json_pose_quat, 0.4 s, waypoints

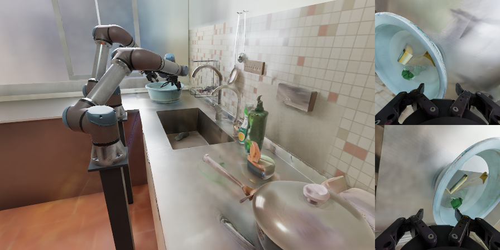R 504 540 337, 24 45 -86, -38 86 34, 87. L 370 835 334, 50 -12 -86, -38 86 -34, 88. Camera 130 -1134 701, 25 89 -38, 96 -28 0
{"right": {"position": [0.504, 0.540, 0.337], "rotation": [0.165, -0.166, 0.950, 0.208], "gripper": 0.087}, "left": {"position": [0.370, 0.835, 0.334], "rotation": [0.235, -0.236, 0.935, -0.123], "gripper": 0.088}}

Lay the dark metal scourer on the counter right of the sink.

{"right": {"position": [0.504, 0.540, 0.372], "rotation": [0.166, -0.166, 0.949, 0.209]}, "left": {"position": [0.371, 0.835, 0.370], "rotation": [0.236, -0.236, 0.935, -0.122]}}
